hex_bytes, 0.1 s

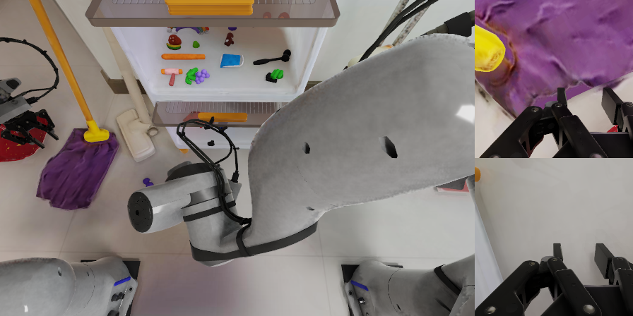R -53 654 203, 33 86 38, -35 49 -80, 43. L -664 637 376, 19 96 -20, -75 1 -66, 46. Camera 711, -1 90 43, 100 1 0

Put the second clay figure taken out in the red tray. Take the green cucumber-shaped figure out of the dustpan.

8A67C88418418207698298727B681F80D80180A7C9
